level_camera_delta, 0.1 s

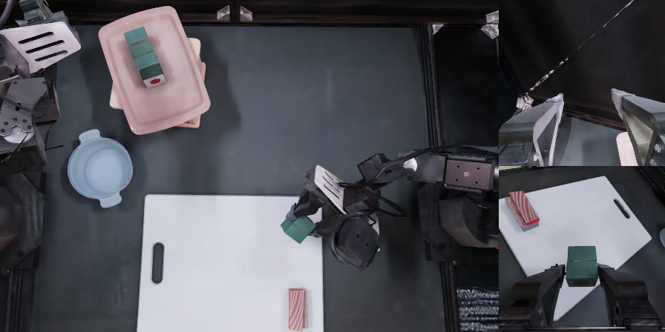R 115 628 -14, -59 71 -39, -76 -32 56, 36. L -296 424 272, -34 24 91, 94 1 35, 51. Camera 728, 4 99 14, 100 -4 0

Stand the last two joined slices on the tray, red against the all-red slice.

R485491512502512504464 L483484509501501500500
